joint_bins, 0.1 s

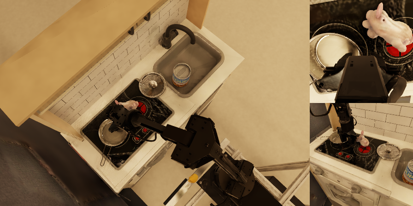R joints 18 33 5 2 52 23, 353 114 22, 0 -1 -100, -13 -99 1, 31. Camera 151 157 836, 22 -20 -96, -70 -71 -1

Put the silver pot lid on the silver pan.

123 122 127 128 135 124 177
